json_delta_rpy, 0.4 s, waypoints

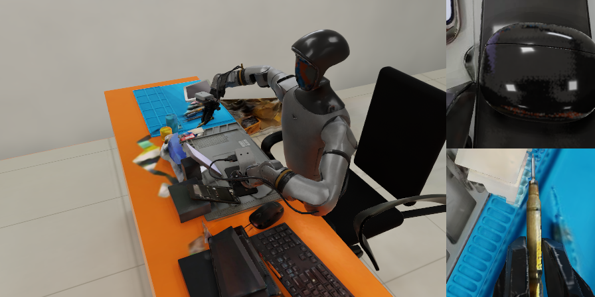R 204 -407 12, 51 27 -82, 45 -89 -1, 9. L 208 -27 11, -5 -70 -71, -100 7 0, 70. Camera 552 701 723, -29 -75 -59, -93 36 0

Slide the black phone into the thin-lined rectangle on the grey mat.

{"right": {"position": {"x": -9.3, "y": 5.7, "z": 34.8}, "rotation": {"roll": 0.0, "pitch": 0.6, "yaw": -1.5}, "grip": 0.00}, "left": {"position": {"x": -7.5, "y": -10.1, "z": 5.5}, "rotation": {"roll": 0.1, "pitch": 0.4, "yaw": 0.0}, "grip": 0.75}}
